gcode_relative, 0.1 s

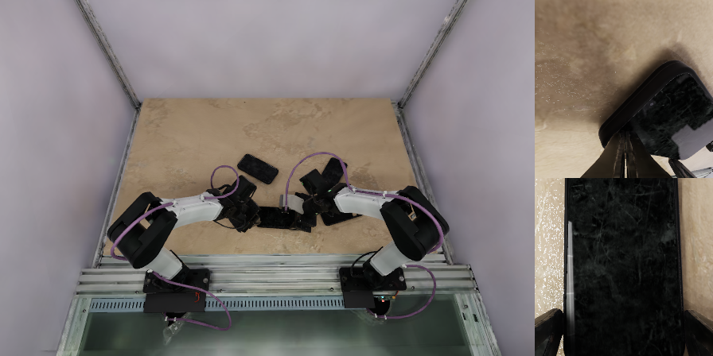R 206 -67 22, 4 50 -87, 99 -10 -1, 76. L 193 55 25, 7 -48 -87, 61 -67 42, 0. Camera -172 34 970, 49 -1 -87, -1 -100 1

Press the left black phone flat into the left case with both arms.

T1 G91 G1 X0.0 Y0.0 Z0.0 A0.0 B0.0 C0.0 S67.7
T2 G91 G1 X0.0 Y0.0 Z0.0 A-0.1 B0.1 C-0.1 S0.0
